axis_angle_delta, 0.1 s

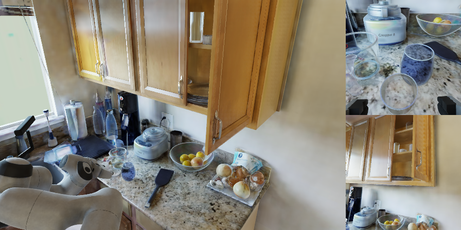R 336 496 118, 78 -4 -62, -4 -100 1, 77. Camera -247 -493 938, 70 59 -40, 64 -77 0

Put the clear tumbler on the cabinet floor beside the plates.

position: 2.7 0.4 -2.8; rotation: 0.42 -0.52 0.74 1.0; gripper: 7.8
